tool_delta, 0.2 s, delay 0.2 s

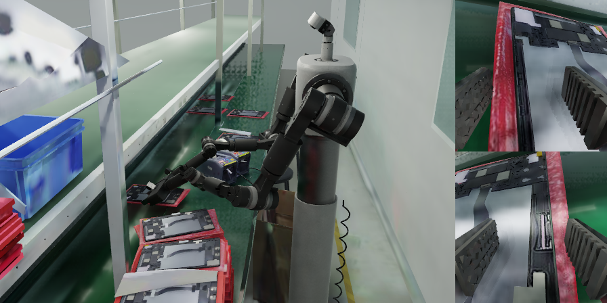R -305 872 1922, -80 60 -1, 17 25 95, 51. L -351 868 1783, -71 58 40, 31 -26 92, 52. Camera 930, 0 34 94, 100 0 0

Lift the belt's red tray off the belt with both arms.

R485495481498501503497 L488506487500500499495
